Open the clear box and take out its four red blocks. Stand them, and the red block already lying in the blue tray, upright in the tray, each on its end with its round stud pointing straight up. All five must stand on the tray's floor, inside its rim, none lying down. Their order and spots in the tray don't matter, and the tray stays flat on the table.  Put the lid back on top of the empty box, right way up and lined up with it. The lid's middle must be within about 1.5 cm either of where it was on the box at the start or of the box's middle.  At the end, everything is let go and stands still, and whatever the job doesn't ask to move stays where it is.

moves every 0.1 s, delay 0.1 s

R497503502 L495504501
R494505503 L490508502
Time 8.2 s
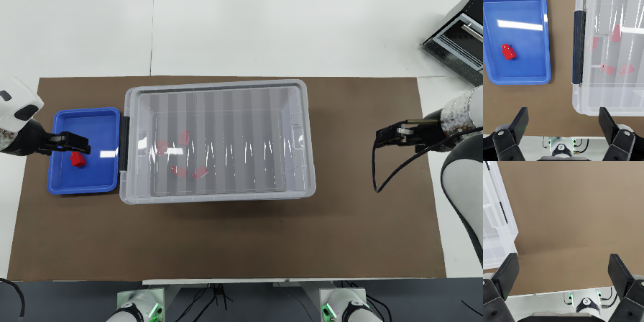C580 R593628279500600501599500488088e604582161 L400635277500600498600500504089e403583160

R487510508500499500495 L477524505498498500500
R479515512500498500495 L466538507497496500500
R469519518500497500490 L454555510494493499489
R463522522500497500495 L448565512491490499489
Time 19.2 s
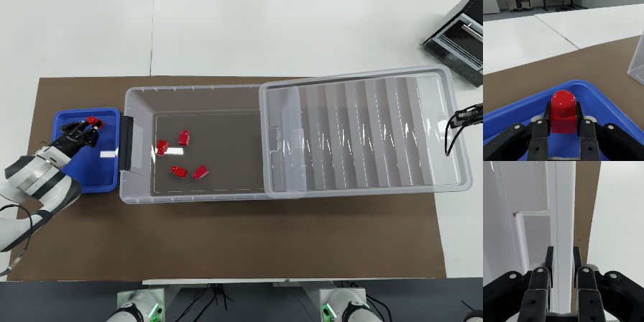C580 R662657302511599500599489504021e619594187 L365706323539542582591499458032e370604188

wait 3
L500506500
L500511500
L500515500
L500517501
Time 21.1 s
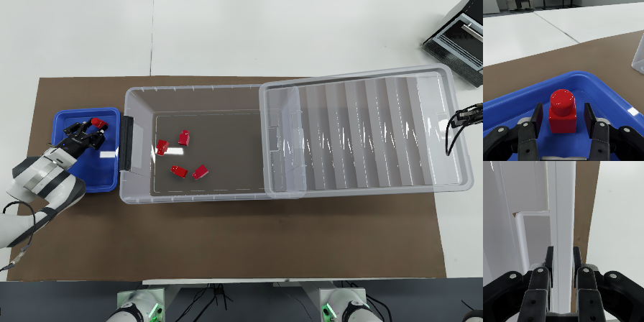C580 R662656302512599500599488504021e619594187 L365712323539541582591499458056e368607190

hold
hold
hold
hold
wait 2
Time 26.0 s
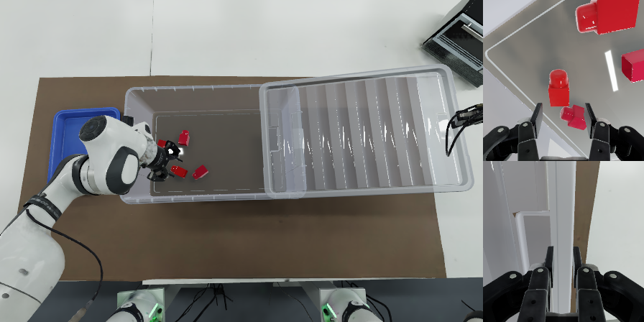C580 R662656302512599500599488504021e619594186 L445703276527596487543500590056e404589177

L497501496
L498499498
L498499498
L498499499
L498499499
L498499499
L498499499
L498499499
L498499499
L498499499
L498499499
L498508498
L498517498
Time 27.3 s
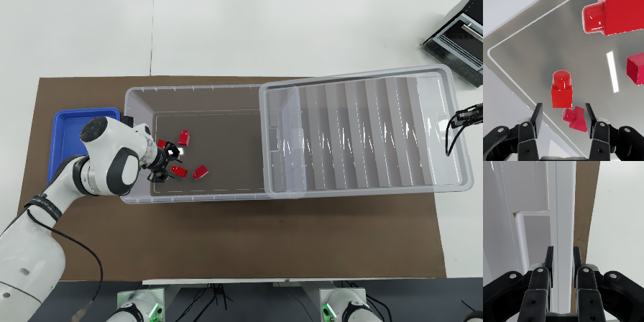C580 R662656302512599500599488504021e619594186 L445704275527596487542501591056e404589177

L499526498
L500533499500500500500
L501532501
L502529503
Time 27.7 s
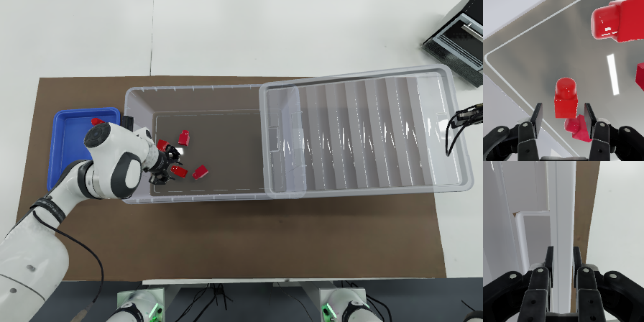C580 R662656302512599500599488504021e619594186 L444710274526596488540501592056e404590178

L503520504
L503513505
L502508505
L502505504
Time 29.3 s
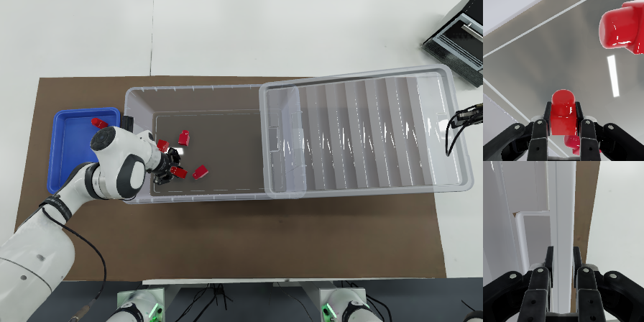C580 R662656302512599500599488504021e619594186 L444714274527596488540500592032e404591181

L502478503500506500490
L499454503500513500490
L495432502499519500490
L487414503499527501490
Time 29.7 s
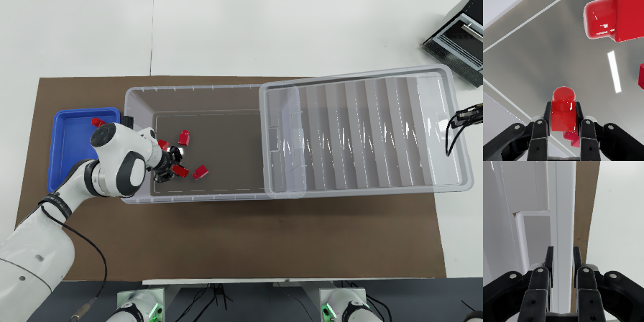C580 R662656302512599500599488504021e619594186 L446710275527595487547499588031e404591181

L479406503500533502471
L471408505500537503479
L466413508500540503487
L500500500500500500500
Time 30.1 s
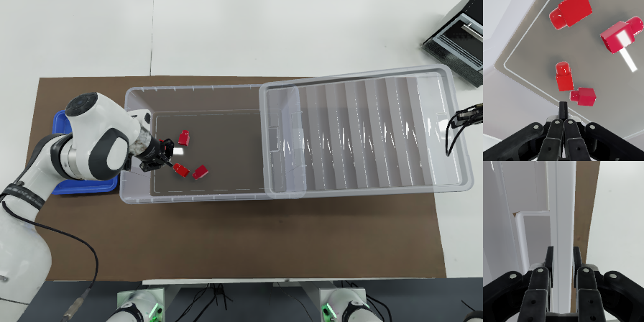C580 R662656302512599500599488504021e619594186 L442686278521595479574499568000e404590178

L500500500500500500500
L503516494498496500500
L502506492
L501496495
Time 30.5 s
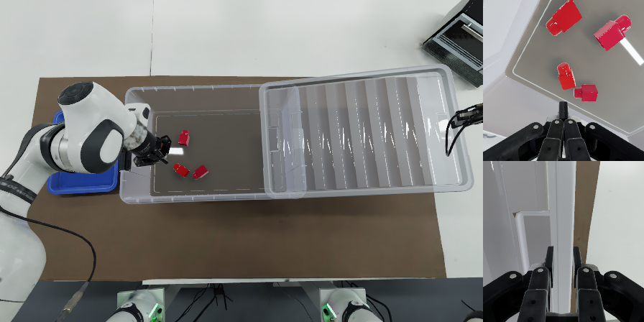C580 R662656302512599500599488504021e619594186 L441685279519596478578499562000e404591180

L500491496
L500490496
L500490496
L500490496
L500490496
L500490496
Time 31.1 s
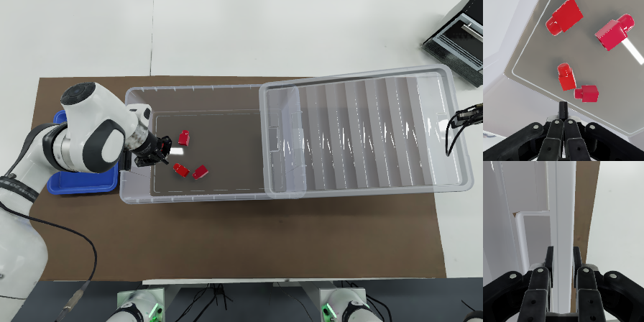C580 R662656302512599500599488504021e619594186 L441685279519595477578499562000e404591180

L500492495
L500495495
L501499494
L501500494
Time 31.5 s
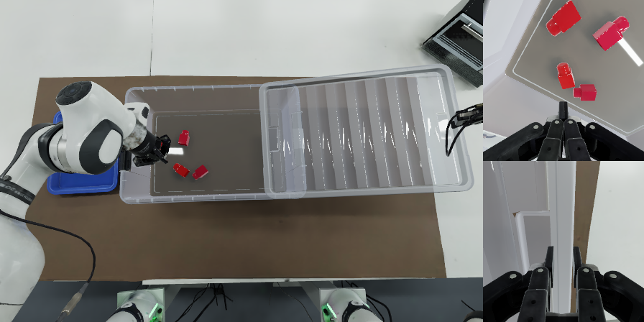C580 R662656302512599500599488504021e619594186 L441683280519596479578498563000e404590179

L501501494
L501501494
L503505492499498500500
L505509491498497499500
L509525487495490497525
L513540484492483495525
L515550484491479493540
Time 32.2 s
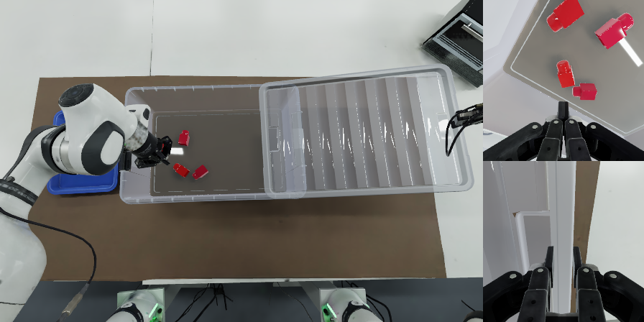C580 R662656302512599500599488504021e619594186 L443685278521595478574499567009e404590179

L514554486490478492540
L508547491492483494529
L504539495494488495515
L501524499497493497500
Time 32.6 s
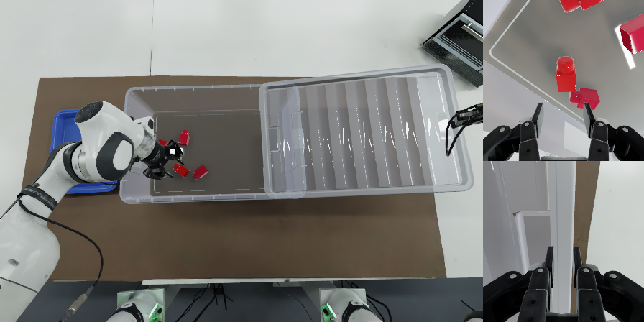C580 R662656302512599500599488504021e619594186 L447700274532591475560501580056e404592181

L501513500498496498500
L500506500499497499500
L500504500
L500504500
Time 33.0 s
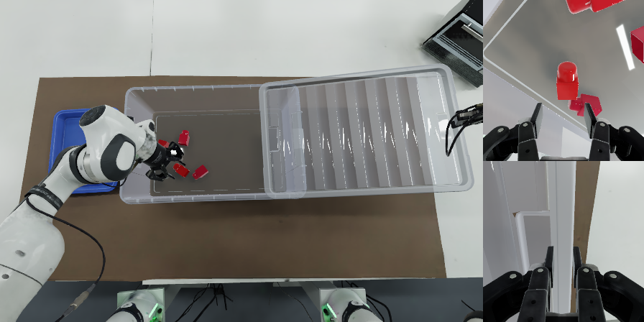C580 R662656302512599500599488504021e619594186 L447702274533591475558501581056e403592183

L500504500
L500504500
L500504500
L500504500
L500503500
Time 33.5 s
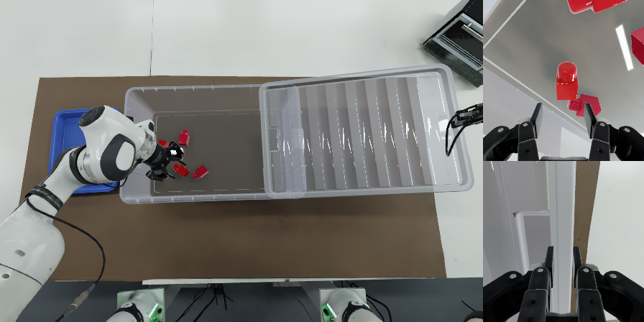C580 R662656302512599500599488504021e619594186 L447703274534590475557501582056e403592183

L500502500
hold
hold
hold
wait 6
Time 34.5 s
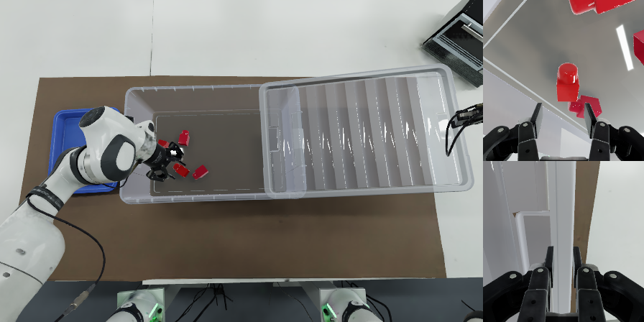C580 R662656302512599500599488504021e619594186 L447703274535590475557501582056e403593184

hold
L500508502
L500517503
L500527503
L500534502
L500531501
L500525500
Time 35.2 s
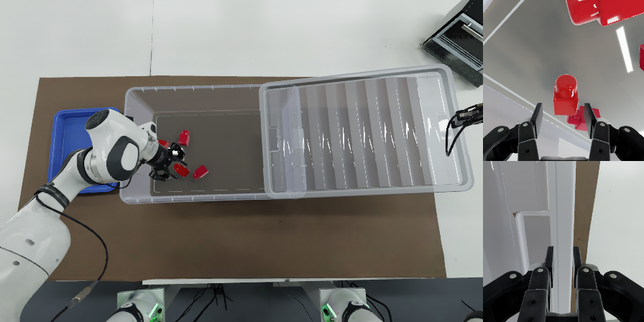C580 R662656302512599500599488504021e619594186 L447710274535590475555501583056e402595186

L500515500501503500500
L500507500502503500500
L500502499502503501500
L500500499502504501500
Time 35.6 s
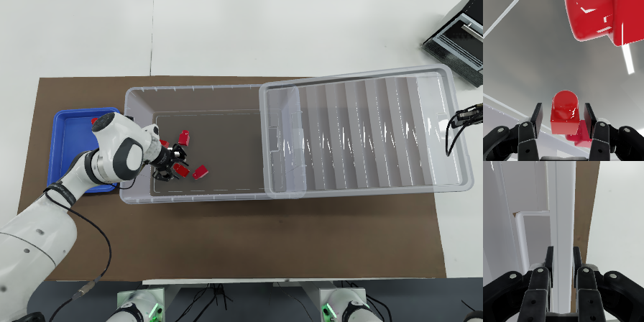C580 R662656302512599500599488504021e619594186 L447716275536590475554502584056e402597189

L500500498502504501460
L500500498502504501460
L500500498502504501460
L500500498502504501464
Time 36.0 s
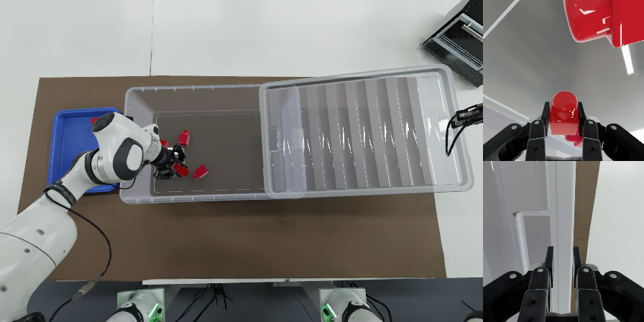C580 R662656302512599500599488504021e619594186 L447716275536590475554502584034e402597189

L500500498501504501468
L500500498501503501468
L499500498501502501468
L498500498
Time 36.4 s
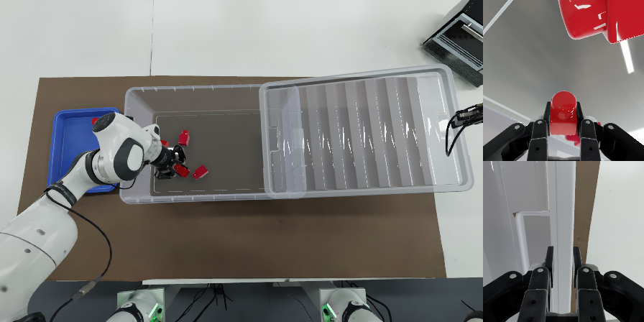C580 R662656302512599500599488504021e619594186 L448716275536590475556501583032e402596189

L498500498
L498500498
L498500498
L497488498501503501490
L497475498501505502490
L494454499503511504490
L491435500504517507490
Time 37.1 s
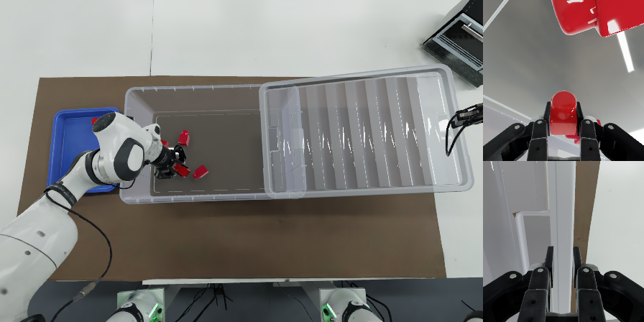C580 R662656302512599500599488504021e619594186 L448714275535590476558499581032e403596188

L485422504508525511490
L481416508511531513490
L477420512514534513490
L473426514515536513490
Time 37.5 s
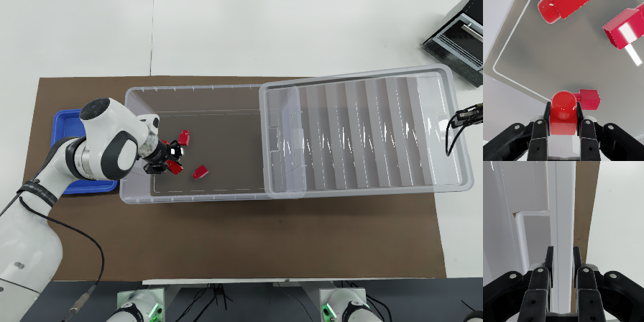C580 R662656302512599500599488504021e619594186 L445693277521595478576498564032e405591180

L467436516516536512490
L463442517517536511490
L457448519519536509490
L452452521521535508490
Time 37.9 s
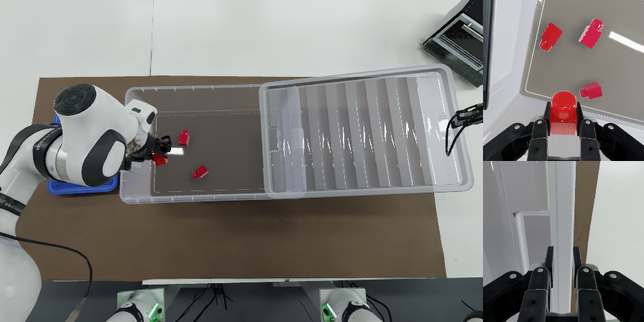C580 R662656302512599500599488504021e619594186 L438674282506600492595497531032e407587171

L445460523524534506490
L439468521525533504490
L434479518525530502490
L435487515525528499490
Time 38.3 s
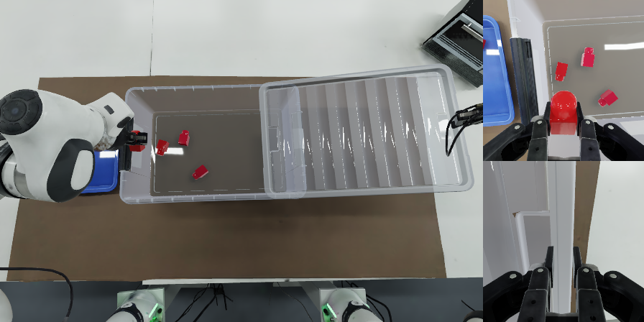C580 R662656302512599500599488504021e619594186 L424661291504599516600497493032e406584162

L437498513524525496490
L438506512524523494490
L439515512524517492490
L440521512524512491490
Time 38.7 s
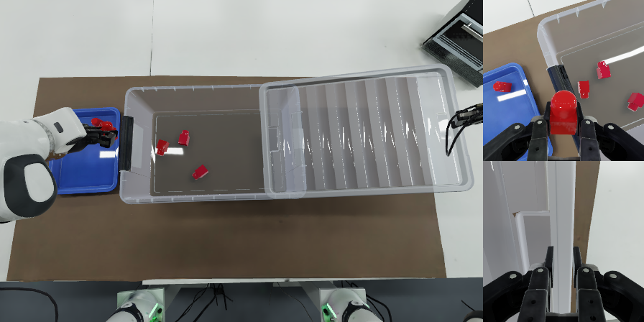C580 R662656302512599500599488504021e619594186 L405660298517590540594498465032e404582155

L444527512523506491490
L448531513521502492490
L452536515520500492490
L455540519519500492490
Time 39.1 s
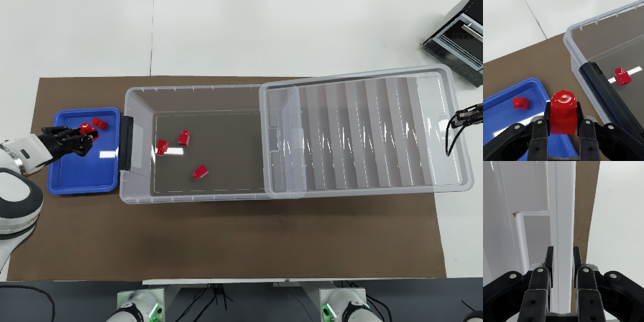C580 R662656302512599500599488504021e619594186 L387667300529575559591499458032e400582156

L457549520519500491490
L456555522519500491490
L464560521517501491490
L469560522517502491490
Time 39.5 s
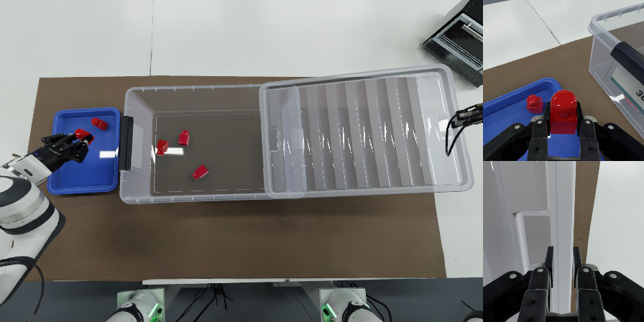C580 R662656302512599500599488504021e619594186 L374683301533560573591500459032e396585165

L478552523515502492490
L484546523513501493490
L490534522510501495490
L495524521508501496490
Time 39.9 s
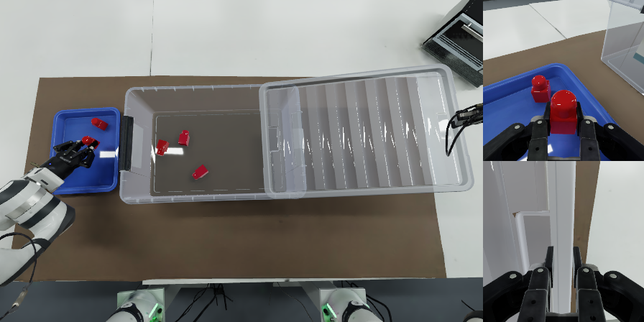C580 R662656302512599500599488504021e619594186 L367702302537549579591499458032e389591177

L497509520507500496490
L498499518506500497490
L498493517505500497490
L498491516505500497490
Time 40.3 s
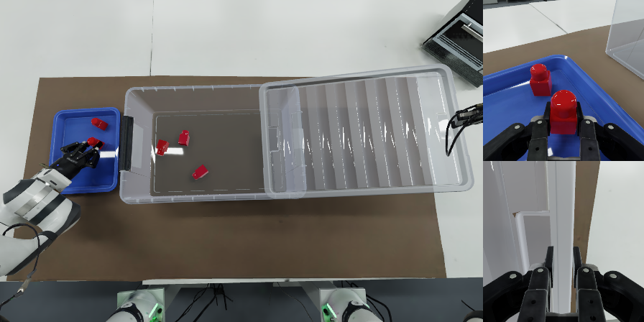C580 R662656302512599500599488504021e619594186 L367708303537547580591500458032e387594182

L498491515505500497490
L499492514505500497490
L499493514505501497490
L499493514504501497490
L499493514504501497490
L499493514504501497490
L499493514504501497490
L499493513504501497490
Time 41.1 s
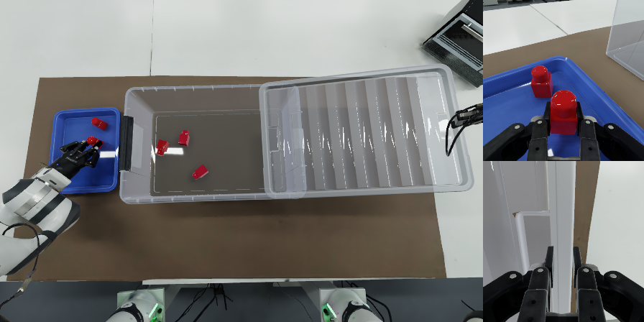C580 R662656302512599500599488504021e619594186 L367707304537546580591500458032e387594183

L498496512503500498490
L499499509
L500500506
L501499506
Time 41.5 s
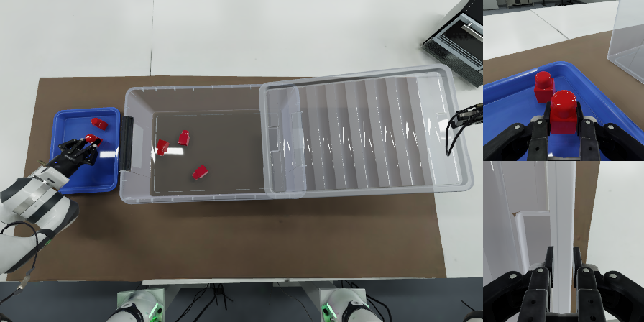C580 R662656302512599500599488504021e619594186 L366706306538544581591500458032e386595183

L501499505
L501499505
L501499505
L501499505
L501499505
L501499505
L501500504
L501500502
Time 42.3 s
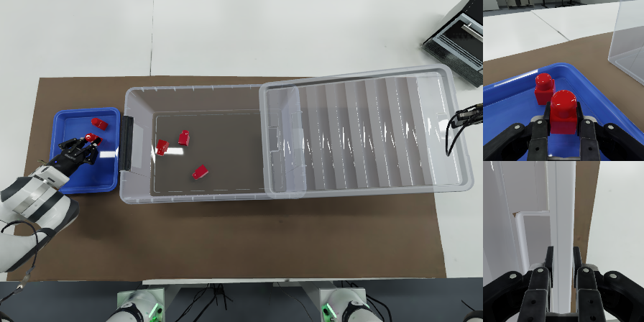C580 R662656302512599500599488504021e619594186 L366706307538544581591499458032e386595184

hold
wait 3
L500506500
L500512500
L500517500501501500490
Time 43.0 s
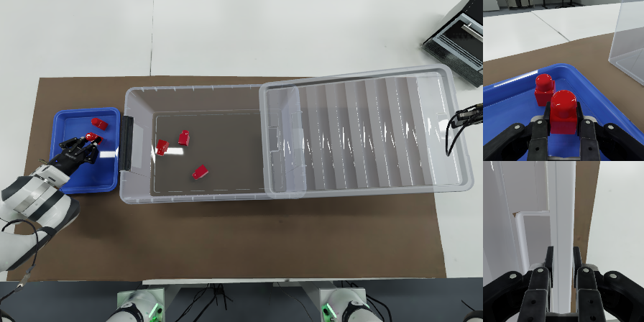C580 R662656302512599500599488504021e619594186 L366706307538543582591499458032e385596184

L500520500
L499518501
L499515501
L499509502
